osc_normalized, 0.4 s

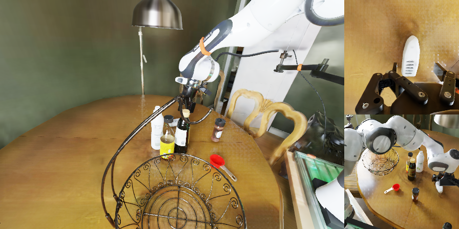R 653 -152 71, 12 16 -98, -81 59 0, 80. Camera 364 487 461, 42 -76 -50, -85 -52 6

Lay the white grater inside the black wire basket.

[0.028, 0.040, -0.212, 0.005, 0.007, -0.008, -0.83]
